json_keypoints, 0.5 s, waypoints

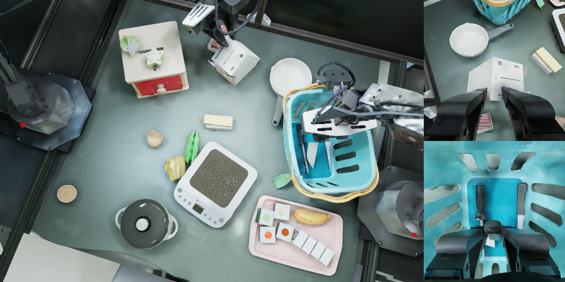R 111 -224 76, 0 1 -100, 32 -95 -1, 14. L 269 54 137, -23 -55 -81, -90 43 -4, 21. Camera -119 -10 719, 22 6 -97, 27 -96 1
{"right": {"points": [111.1, -225.1, 196.0, 105.9, -207.3, 76.2, 116.9, -239.8, 75.8]}, "left": {"points": [295.8, 119.5, 233.4, 250.3, 62.7, 135.9, 286.9, 45.1, 137.4]}}

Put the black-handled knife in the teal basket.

{"right": {"points": [122.1, -221.7, 173.7, 116.7, -213.9, 53.7, 123.3, -232.8, 53.8]}, "left": {"points": [296.3, 120.1, 227.4, 250.2, 65.2, 129.1, 286.3, 47.8, 130.0]}}
